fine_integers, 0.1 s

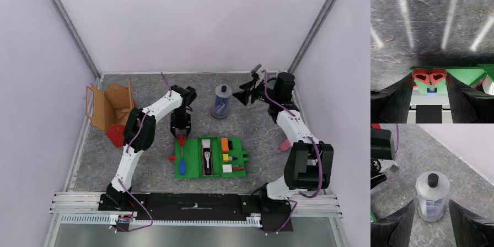R 426 -197 243, 60 78 -18, 79 -62 -2, 50. L 305 57 42, -20 0 -98, 3 -100 -1, 45. Camera -153 -5 970, 50 4 -87, 2 -100 -4
42631,-19706,24259,-18561,-8836,-15274,4950,30469,5675,4233,-31206,-531,3085,4532

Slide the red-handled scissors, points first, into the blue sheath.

42638,-19687,24253,-18562,-8836,-15274,5008,30461,5679,3887,-31181,-588,3119,1928
